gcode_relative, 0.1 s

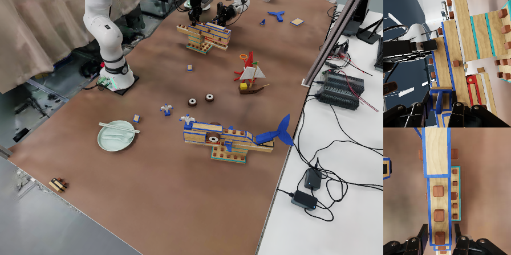R 213 19 173, 0 0 -100, -5 -100 0, 42. L 312 106 161, -24 -97 0, 17 -4 -98, 31. Camera 838 -1160 901, -28 50 -82, 88 48 -1

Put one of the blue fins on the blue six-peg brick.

T1 G91 G1 X0.0 Y0.0 Z0.0 A0.0 B0.0 C0.0 S42.5
T2 G91 G1 X-4.5 Y-1.3 Z-3.0 A0.0 B1.1 C1.0 S0.5
